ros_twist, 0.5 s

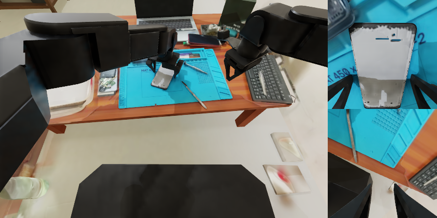R 550 -198 129, -1 1 -100, 55 -83 -1, 35. L 669 25 14, 0 0 -100, -34 -94 0, 92. Base. Camera 218 27 484, 50 0 -87, 0 -100 0

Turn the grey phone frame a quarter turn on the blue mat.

right_twist: {linear: {x: 0.000, y: 0.000, z: 0.000}, angular: {x: 0.00, y: 0.00, z: 0.00}}
right_gripper: {position: 0.035}
left_twist: {linear: {x: 0.000, y: 0.000, z: 0.000}, angular: {x: 0.00, y: 0.00, z: 0.00}}
left_gripper: {position: 0.064}
cmd_vel: {linear: {x: 0.000, y: 0.000}, angular: {z: 0.000}}
